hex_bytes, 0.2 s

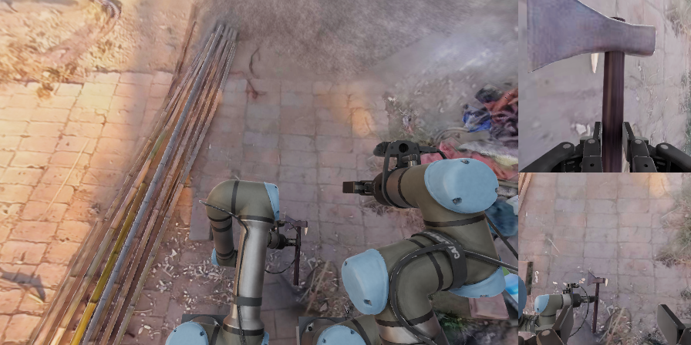R 274 571 295, 0 89 46, 100 2 -4, 87. L 184 1255 334, 75 66 8, 66 -74 -14, 25. Camera 1353, -1 86 52, 100 1 0

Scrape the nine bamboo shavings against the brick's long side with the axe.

80080080080080080000C77F9899F280579186BFF4
